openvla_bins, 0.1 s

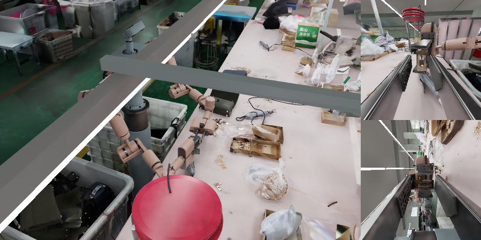R 100 121 1836, 51 -48 71, 1 83 56, 38. L 105 114 1852, -26 55 -80, -97 -15 21, 30. Camera 1286, 0 -83 -56

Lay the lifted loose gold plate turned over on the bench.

128 128 128 128 128 128 99 128 128 128 128 128 128 29
